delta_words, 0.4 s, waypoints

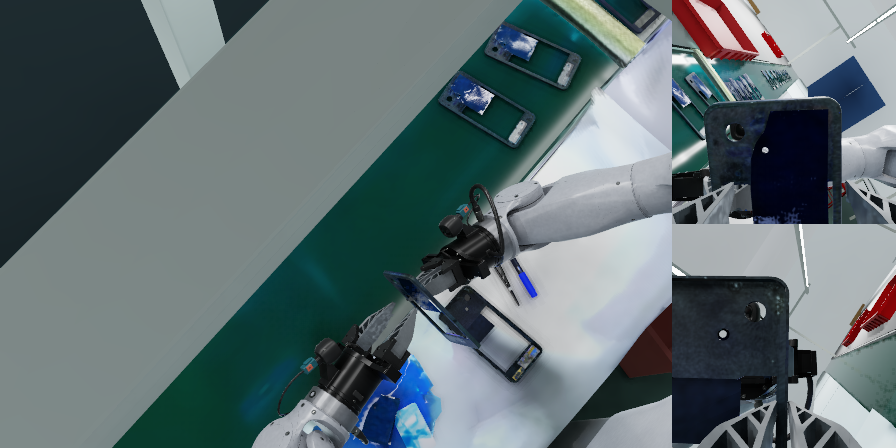R 115 1222 211, -78 -27 -57, -48 84 25, 5. L 95 1170 175, 59 7 81, 50 -82 -29, 53. Camera 1390, 0 97 25, 100 0 0

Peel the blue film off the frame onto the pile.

R right 0 tipaway 1 tipleft 1 close 5 L left 3 up 4 away 1 tipnear 2 tipright 1 open 1
